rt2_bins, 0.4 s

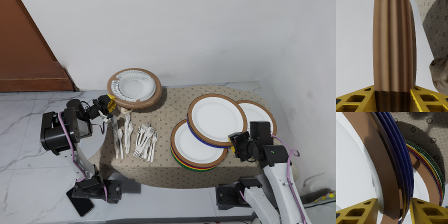R 186 -252 161, 48 27 -84, -75 -37 -55, 32. L 381 288 138, 69 -72 -8, -7 4 -100, 29. Camera -159 19 965, 51 1 -86, 5 -100 2

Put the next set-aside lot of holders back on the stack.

0 107 148 119 130 127 170 255 128 128 128 128 128 128 255
